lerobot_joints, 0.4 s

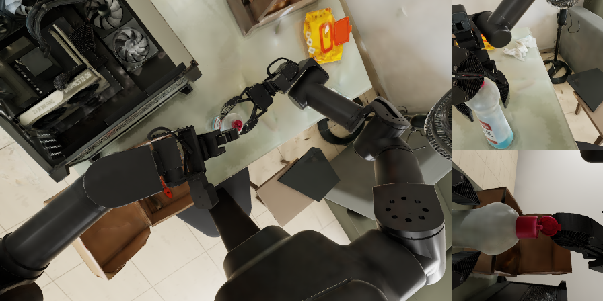R joints -18 -48 51 -68 -42 -39 82, 275 -142 146, -26 95 -17, 97 26 0, 63. L joints -77 38 -94 -115 -23 -25 -36, 265 -115 264, -18 -70 -69, 16 67 -72, 0. Camera 361 21 870, -20 -15 -97, -48 -85 24
{"right_j1.pos": -17.7, "right_j2.pos": -47.8, "right_j3.pos": 51.1, "right_j4.pos": -68.2, "right_j5.pos": -42.4, "right_j6.pos": -39.0, "right_j7.pos": 81.8, "right_grip.pos": 60, "left_j1.pos": -76.6, "left_j2.pos": 37.5, "left_j3.pos": -94.2, "left_j4.pos": -114.7, "left_j5.pos": -23.0, "left_j6.pos": -25.0, "left_j7.pos": -36.2, "left_grip.pos": 0}

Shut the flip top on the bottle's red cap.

{"right_j1.pos": -17.7, "right_j2.pos": -47.7, "right_j3.pos": 51.1, "right_j4.pos": -68.2, "right_j5.pos": -42.4, "right_j6.pos": -38.9, "right_j7.pos": 81.8, "right_grip.pos": 42, "left_j1.pos": -76.9, "left_j2.pos": 33.9, "left_j3.pos": -94.0, "left_j4.pos": -111.5, "left_j5.pos": -22.2, "left_j6.pos": -24.5, "left_j7.pos": -36.6, "left_grip.pos": 0}
